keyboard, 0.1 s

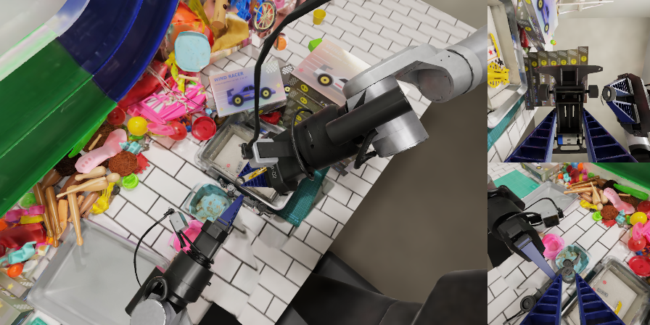R 2 494 141, -74 65 -19, -25 1 97, 20. L -6 558 111, 52 1 86, 0 -100 1, 35. Camera 771, 1 94 34, 100 -1 0

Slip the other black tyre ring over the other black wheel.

R> a5 f5 s2 x20 L> x35
